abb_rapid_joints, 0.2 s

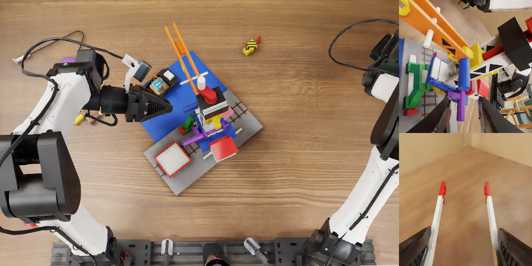R joints -23 138 85 26 19 10, 546 -549 57, 63 -64 -43, -71 -70 0, 63. L joints 2 107 73 -62 70 44, 326 105 183, 1 -94 -33, -61 -27 74, 24. Camera 29 21 890, 31 1 -95, -1 -100 -1
T_ROB_R: MoveAbsJ [-23.4,138.1,84.9,26.2,19.4,9.6], vmax, fine, tool0;
T_ROB_R: g_MoveTo 63.2;
T_ROB_L: MoveAbsJ [2.2,106.7,72.8,-61.9,70.2,44.1], vmax, fine, tool0;
T_ROB_L: g_MoveTo 24.0;

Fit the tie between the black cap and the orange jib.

T_ROB_R: g_MoveTo 22.4;
T_ROB_L: MoveAbsJ [2.7,107.5,72.7,-57.5,70.1,38.4], vmax, fine, tool0;
T_ROB_L: g_MoveTo 23.4;
